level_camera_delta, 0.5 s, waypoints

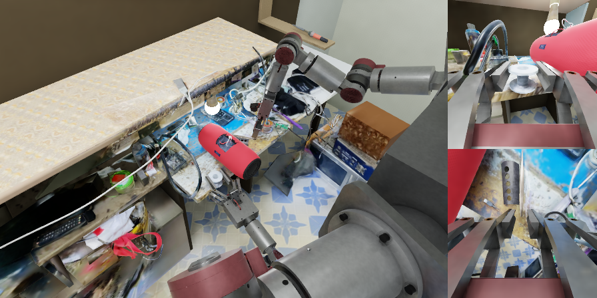R 125 798 831, -18 98 4, 23 0 97, 21. L -31 807 616, -53 0 85, 85 0 53, 45. Camera 845, 0 73 68, 100 0 0

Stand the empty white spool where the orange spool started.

R500500500500500500499 L495505508500500500489
